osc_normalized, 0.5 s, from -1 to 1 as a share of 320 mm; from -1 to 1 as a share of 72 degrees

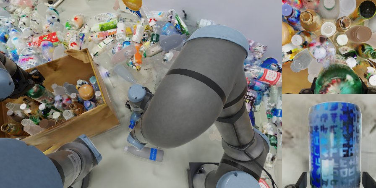R 344 5 34, -1 0 -100, -44 -90 1, 87. L 359 441 325, 0 0 -100, -69 73 0, 64. Camera 87 -17 961, 38 1 -93, 1 -100 0

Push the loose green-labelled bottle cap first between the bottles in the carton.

[0.000, 0.000, -0.002, 0.000, 0.000, 0.000, -1.00, -0.005, -0.005, -0.060, 0.000, 0.000, 0.000, 0.45]
